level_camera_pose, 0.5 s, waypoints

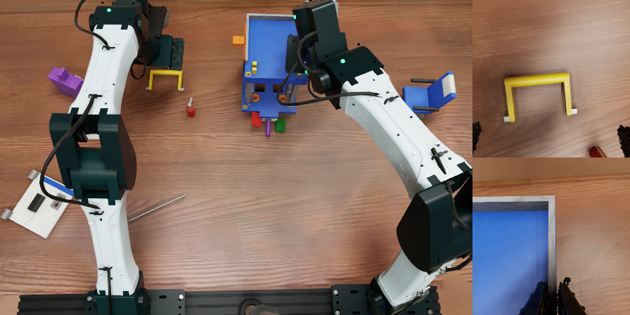R 143 684 470, 1 71 70, 100 1 -3, 5. L -172 790 508, 13 94 32, 99 -9 -14, 87. Camera 899, 0 95 33, 100 0 0
R536671368501571570600501497005 L457698377513594532599491486087

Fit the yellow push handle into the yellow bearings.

R539671368510571570599501485000 L455709380501596528600499499090
